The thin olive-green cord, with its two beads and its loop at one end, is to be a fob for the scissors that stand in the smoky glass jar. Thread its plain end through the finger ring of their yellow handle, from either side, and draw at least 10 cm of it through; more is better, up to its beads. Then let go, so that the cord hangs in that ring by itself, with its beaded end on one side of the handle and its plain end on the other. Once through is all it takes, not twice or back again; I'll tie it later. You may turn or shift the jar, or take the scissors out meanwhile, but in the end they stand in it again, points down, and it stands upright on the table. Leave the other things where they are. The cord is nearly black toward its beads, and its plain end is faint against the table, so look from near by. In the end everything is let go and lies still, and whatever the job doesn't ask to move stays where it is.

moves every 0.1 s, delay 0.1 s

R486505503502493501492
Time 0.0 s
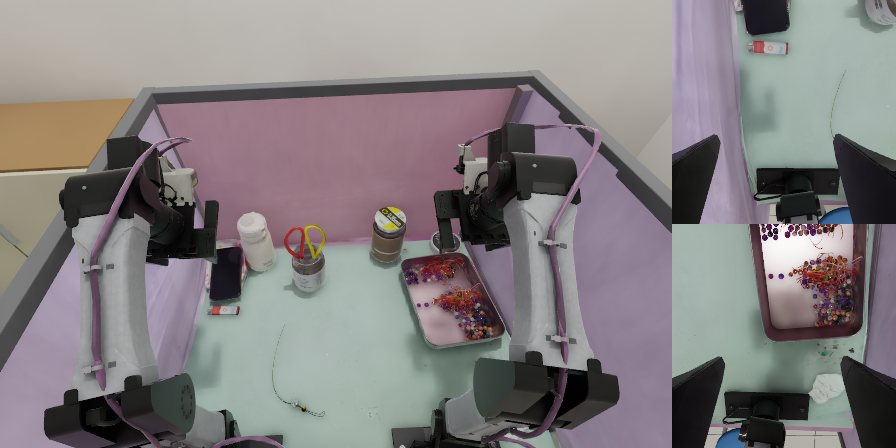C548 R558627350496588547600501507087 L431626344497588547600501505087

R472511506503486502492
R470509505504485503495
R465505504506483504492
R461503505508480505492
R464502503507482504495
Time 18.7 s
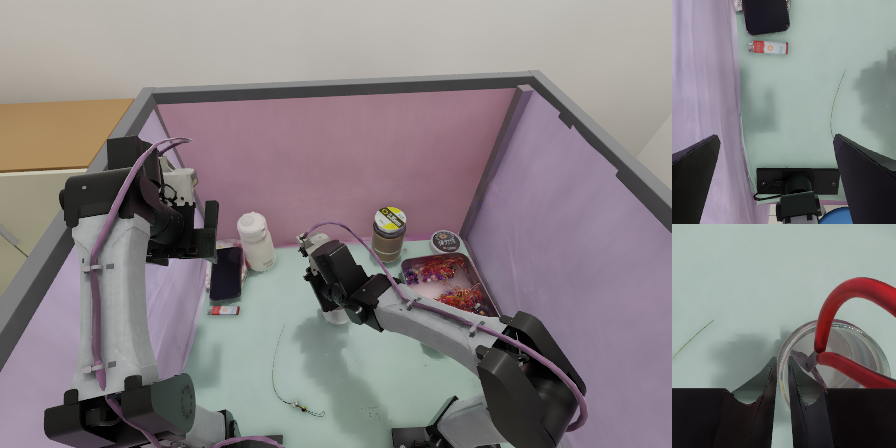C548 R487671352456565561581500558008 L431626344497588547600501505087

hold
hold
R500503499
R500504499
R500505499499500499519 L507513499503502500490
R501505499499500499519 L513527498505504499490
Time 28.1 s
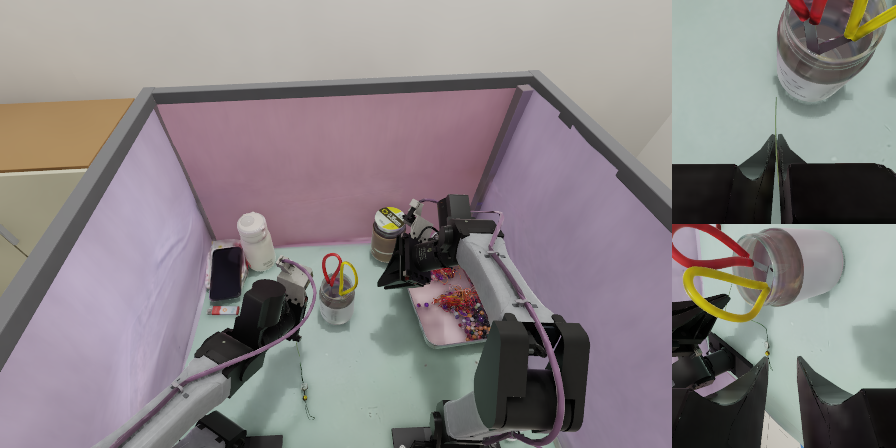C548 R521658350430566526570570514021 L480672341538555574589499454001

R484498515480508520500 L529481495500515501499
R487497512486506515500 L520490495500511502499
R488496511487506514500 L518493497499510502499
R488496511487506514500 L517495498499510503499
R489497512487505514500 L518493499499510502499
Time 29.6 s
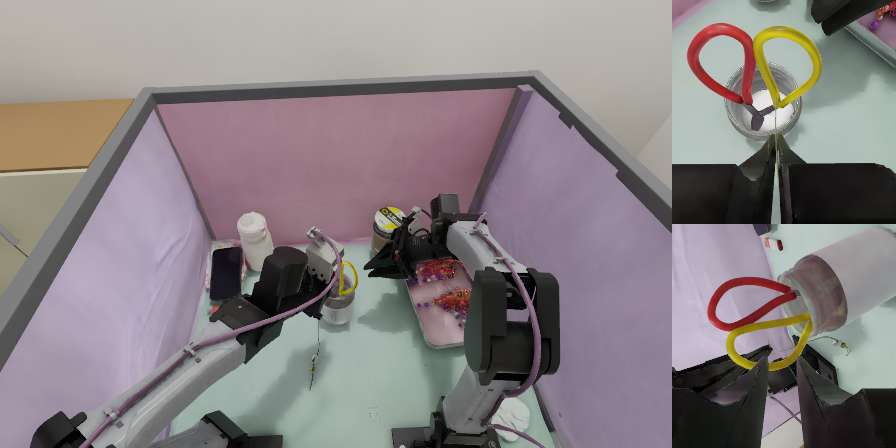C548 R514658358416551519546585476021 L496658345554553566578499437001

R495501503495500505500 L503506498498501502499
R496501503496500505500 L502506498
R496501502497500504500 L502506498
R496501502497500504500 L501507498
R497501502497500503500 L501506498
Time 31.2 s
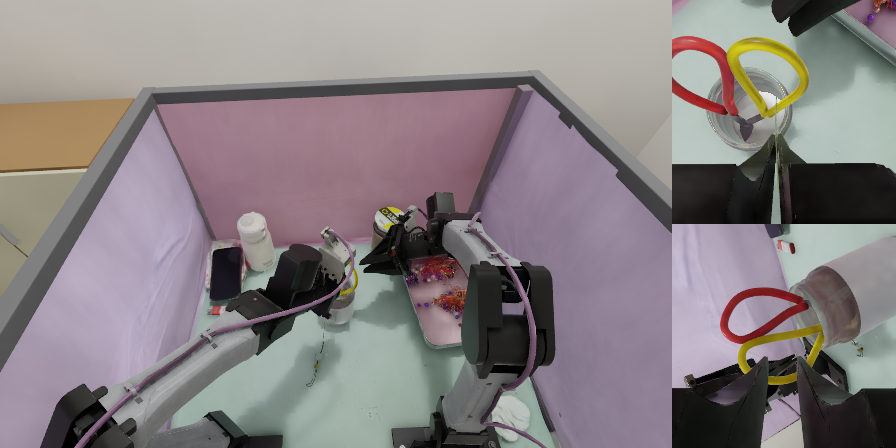C548 R511657361414547519542588476021 L500661347553557563576500435001

R492513493494500500500 L507494511502497498499
R493514493495500499500 L506495510501498498499
R491515493495500499500 L507495511501498498499
R494515492494500499500 L505496508
R494515492494501499500 L505495508
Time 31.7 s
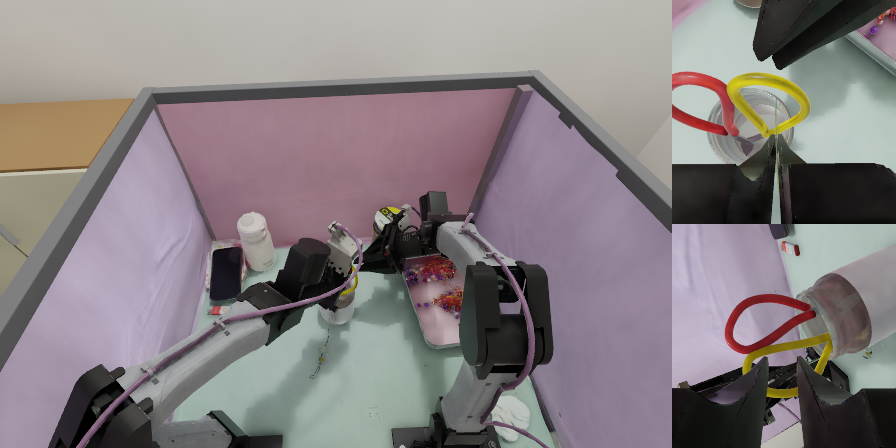C548 R508658362413546519541588477021 L503661350553557563577501436001

R494516493495501498500 L506495508
R493516493495500498500 L507495510
R494515493495500498500 L506496509
R496515494495501498500 L504495507
R498515494495501498500 L502495504
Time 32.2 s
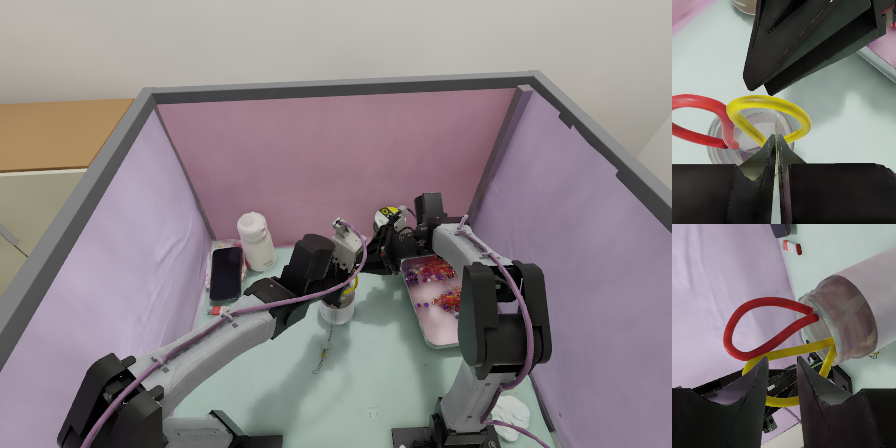C548 R506658362413545518541588477021 L505661352553557564577501436001

R499515493495501497500 L502495504
R499515493495501497500 L501495503
R499515493495501497500 L501495503
R500515493495501497500 L501496503
R500511495497501498500 L501498502
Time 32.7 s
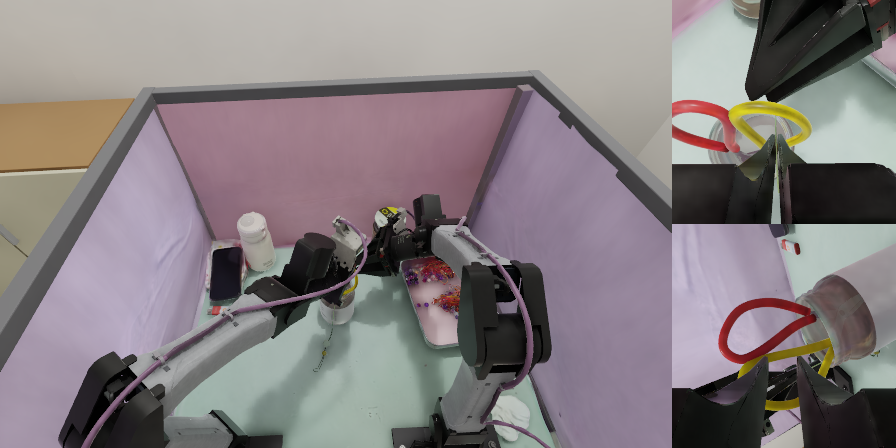C548 R506660361413546518541588475021 L505661353553556564577500436001

R500507498 L500498501
R500505498 L500498501
R500503499 L500497501
L500498501
L500498501
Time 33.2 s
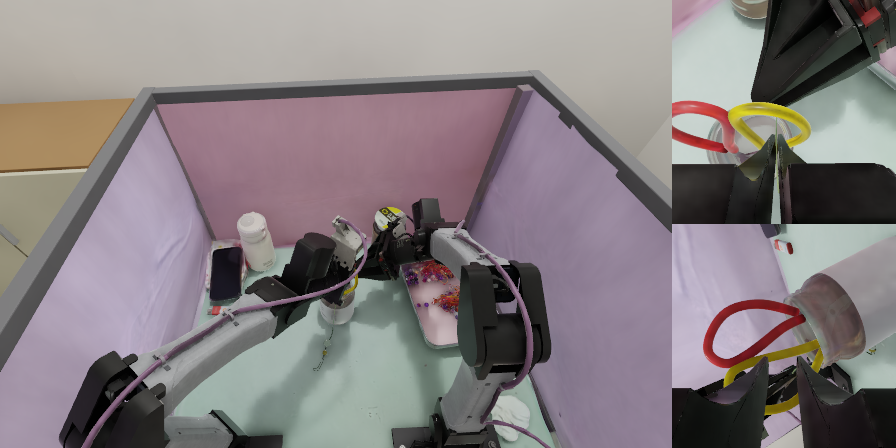C548 R506662360414547517542586472020 L505661353553556564577500437001

L500498501
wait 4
R501502499500500500491
R503504498500500500491
R503504498500500500495
R503502500501499500488
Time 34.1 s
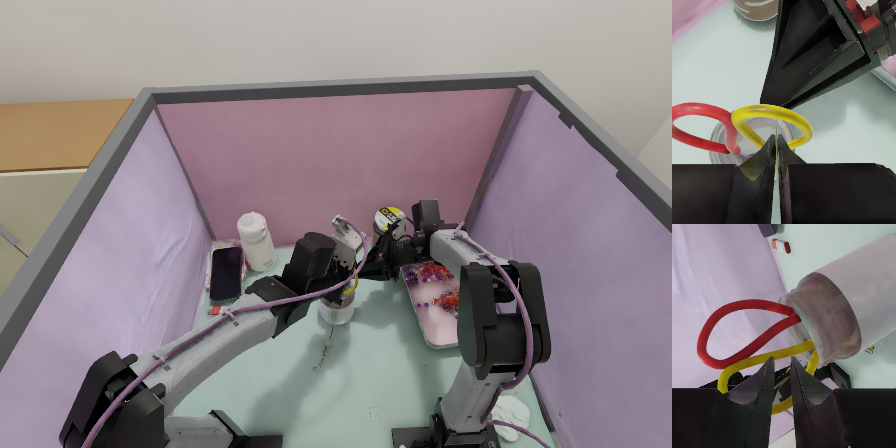C548 R506663359414548517542586471011 L505660354552555565578500437001

R503501501501500500488
R502500501
R502500501 L499503498
R503500501 L499502498
R502500501 L499502498
R502500501 L499502498
L499502498
L499502499
L499502499
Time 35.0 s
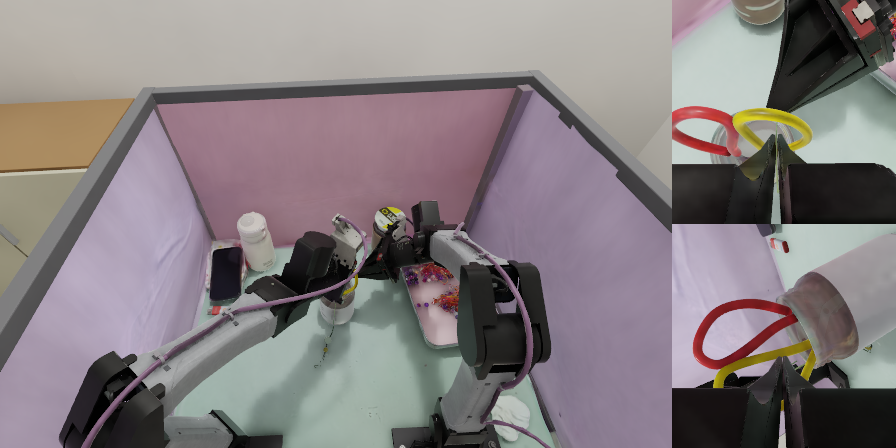C548 R506663359414548517543586472000 L505660354552554565578500437001

L499502499
L499502499
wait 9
R505495499
R511491498
R512490499501499500514
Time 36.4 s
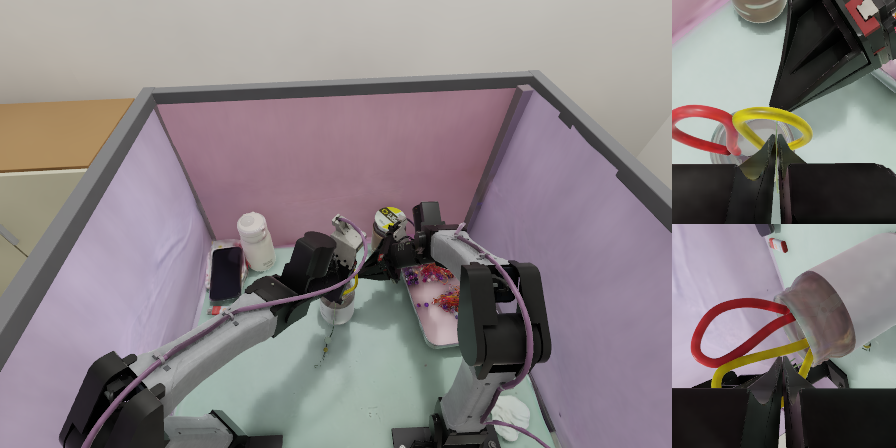C548 R507664358414549516543585470000 L505660354552555565578500437001

R510488502505498501507
R505487505507498501500
R502488506506498501521
R499488506505499501525
R499488506505499501514
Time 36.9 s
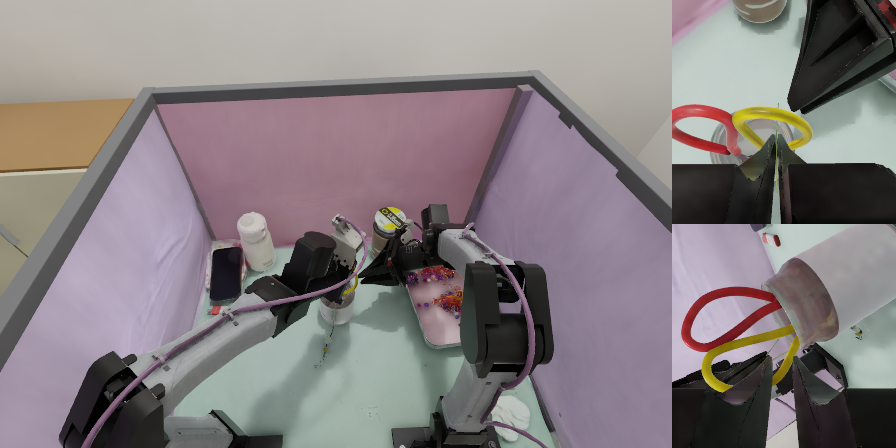C548 R511664357414549515543585469022 L505660354552555565578500437001

R499488506504499501500
R499488506504499501500
R499490505504499501500
R499494502
R499496500
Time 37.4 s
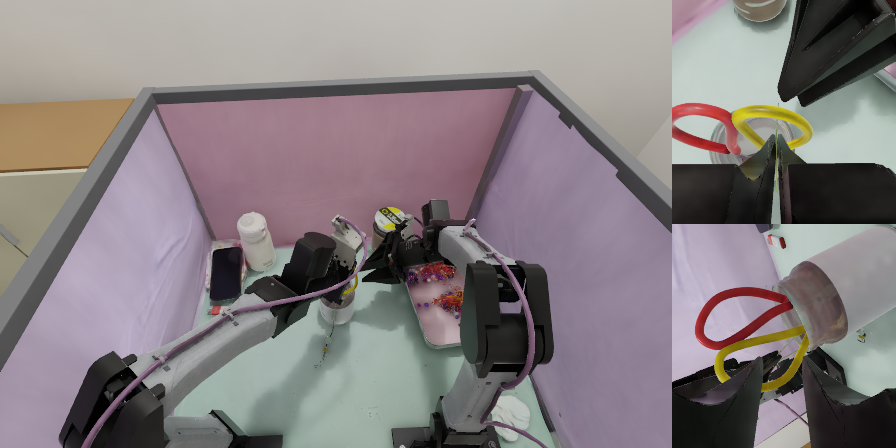C548 R511662358414548516543586472029 L505660354552555565578500437001

R499497500
R499498500
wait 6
R500499500495504501500 L500498501
R500499500490508503500 L500496501
R500500500485511504500 L501494501
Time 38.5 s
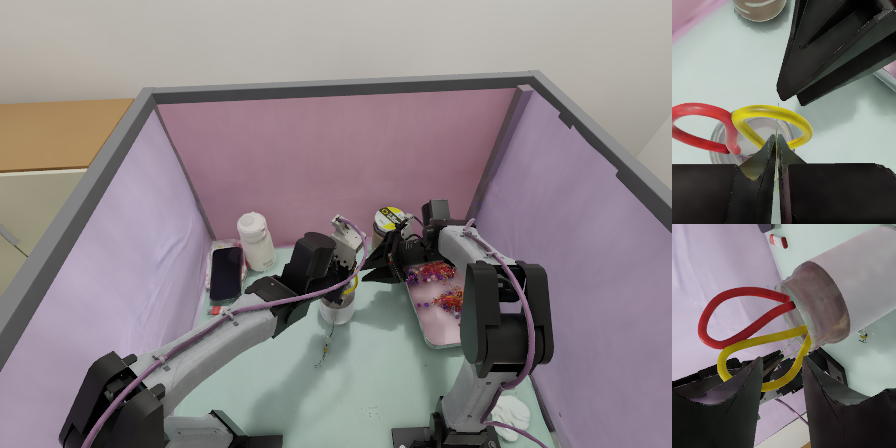C548 R511661359414548517542586471029 L505660354552555565578500437001

R499501497481513504500 L502491501
R499504494478514505500 L502489502
R500505494477515505500 L503485503
R497507495482512503500 L504483505
R495508496487508502500 L504483505502500498499
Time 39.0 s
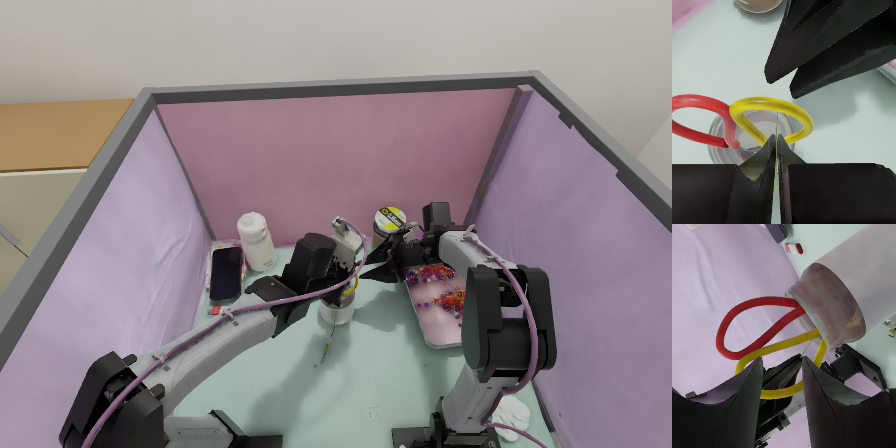C548 R510661360414547521533581452029 L505661353551557564578500437001

R494509497491505500500 L504484505502500498499
R493511496493503499500 L504486505
R491513495494502499500 L504486505503500498499
R490515495494502499500 L504486505503500498499
R492515494494502498500 L503489504
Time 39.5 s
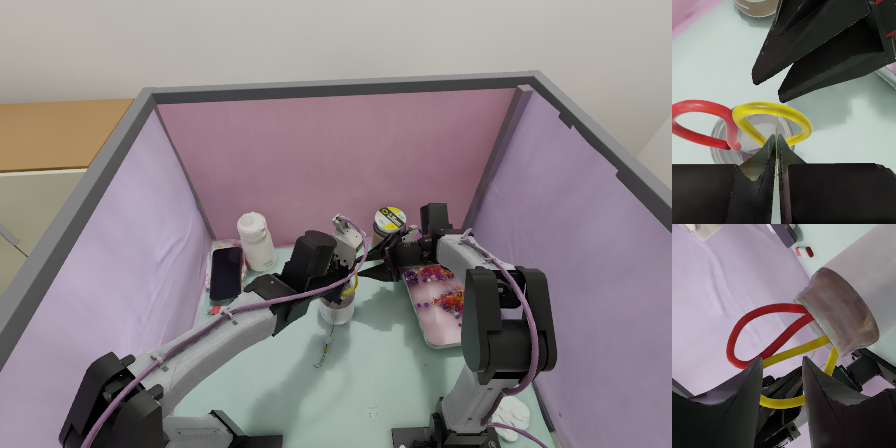C548 R508660362414545523528580448029 L505659353552556564578500437001

R495515494493502498500 L502493502
R497514493494502497500 L501496501
R497515493495502497500 L501497501
R497515493495501497500 L501497501
R498515493495501497500 L501497501
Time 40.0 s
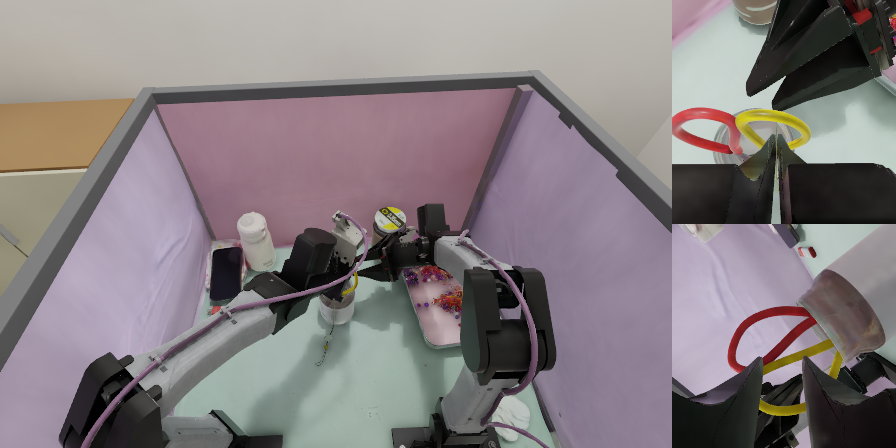C548 R506661362414545523527580446029 L505658354552555565578500437001

R499511494496501498500 L501497501
R499508496497501498500 L501497501
R500505498 L501497501
L501497501
hold
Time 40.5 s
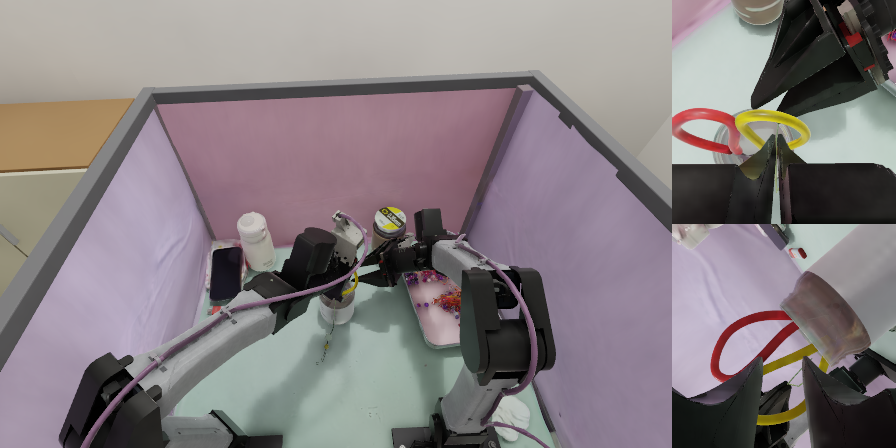C548 R506664360415548521529577442029 L505658354552555565578500437001

hold
hold
hold
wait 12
R502498500496499495494 L499502499
R505497501491499488494 L500502499
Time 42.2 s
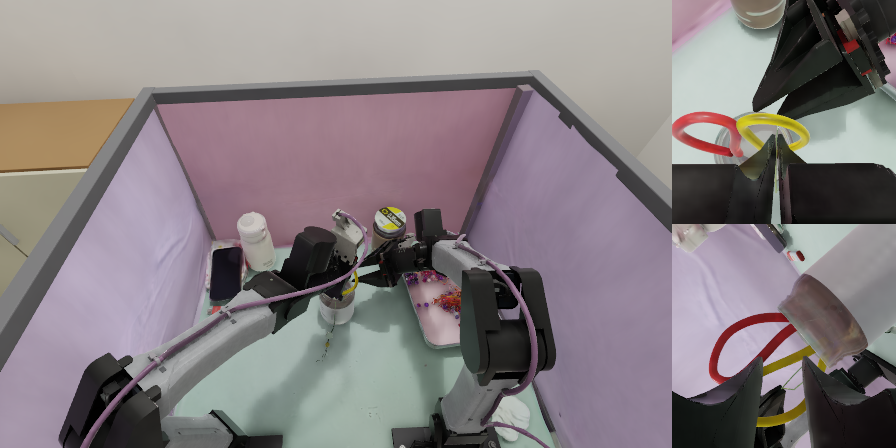C548 R506665359415549521529575441028 L506657354553554565578500437001

R507496507492499483494 L499502499
R507499515496498480500 L499503499
R506509514493498478500 L499503499
R505517512490499477500 L499503499
R505518511489499476500 L499503499
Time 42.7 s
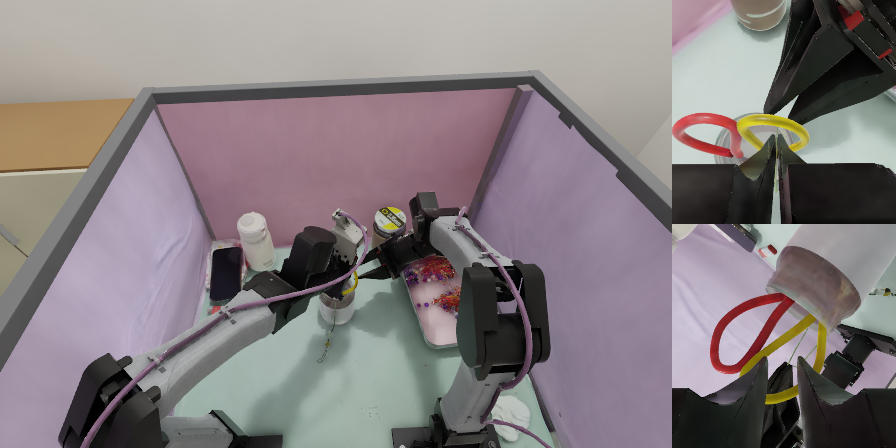C548 R507660357426567509544558431021 L506656354553554566578500437001

R505517510489500476500 L499503499
R506517511489500476500 L499503499
R506517511488501476500 L499503499
R506517511488502475494 L499503499
R506517510487502475494 L499503499
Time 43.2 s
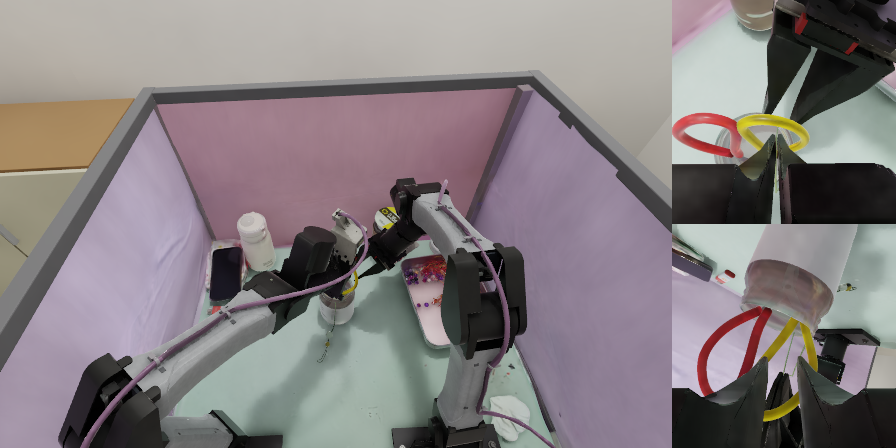C548 R507662357446584494559532426020 L506656354553554566578500437001

R506516511492502481500 L499503499
R506515512496503488500 L499503499
R507513510498503492500 L500503499
R505510508498503494500 L499502499
R504510508498503495500 L499502499
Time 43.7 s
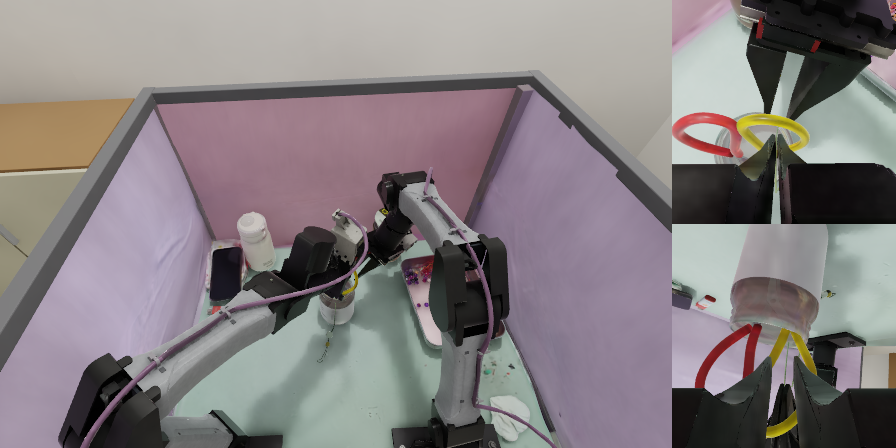C548 R508664358459591487563518425016 L506657354553554565578500437001

R503509508498502496500
R502508506498502497500
R502505503
R501502501
hold
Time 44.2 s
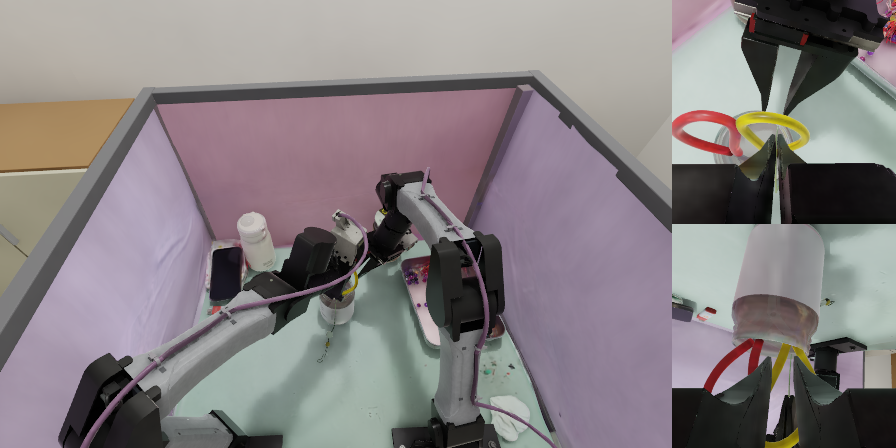C548 R509666359463592486562514423016 L506657354553555565578500437001

hold
R498501497499496499500
R497502495499493499500
R496503495499493499500
R495504494500494500500
